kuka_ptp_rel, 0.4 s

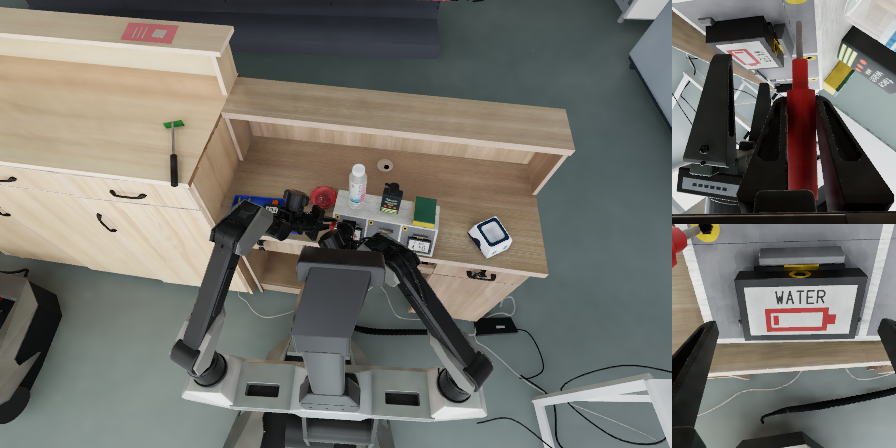R joints 47 148 -76 -32 -47 32, 425 -32 57, 83 -12 -55, -15 -99 -2, 93. L joints -25 139 -75 -27 -30 -87, 443 22 115, 36 -76 -55, 59 -27 76, 16. Camera -152 -27 1104, 51 3 -86, 6 -100 -1

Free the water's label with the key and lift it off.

R: PTP_REL {A1 -0.89, A2 1.10, A3 -2.18, A4 0.87, A5 0.74, A6 -0.66}
R: GRIP(94.0)
L: GRIP(0.0)
